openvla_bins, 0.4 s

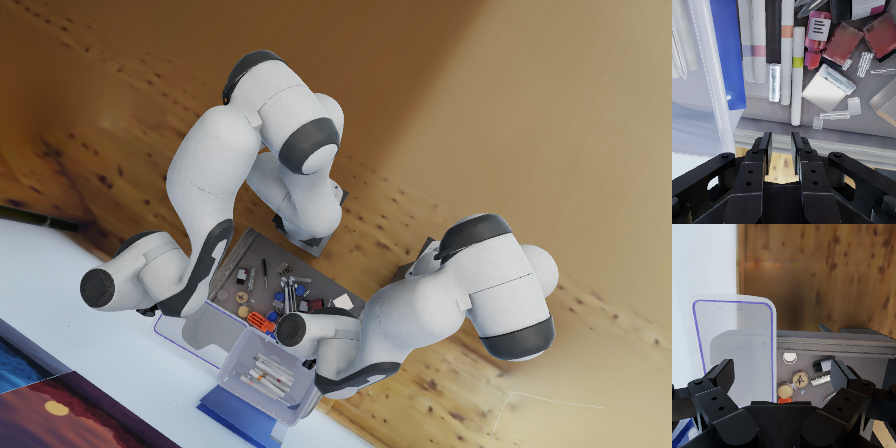R -420 165 1021, 0 16 99, 50 -86 14, 85. L -34 350 1114, 18 40 90, 48 -83 28, 19. Camera 1259, 0 -16 -99

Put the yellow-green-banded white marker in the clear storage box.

128 128 128 128 128 128 255 132 128 138 127 132 127 56
